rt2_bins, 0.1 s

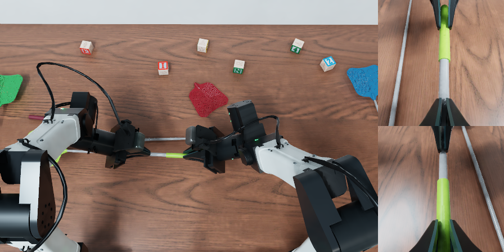R 276 2 96, 2 87 -50, 100 -4 -3, 12. L 280 112 99, -3 -82 -57, -100 4 0, 6. Camera 3 -16 893, 41 2 -91, 1 -100 -2

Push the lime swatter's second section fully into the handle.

0 128 128 128 128 128 128 236 128 128 128 128 128 128 249
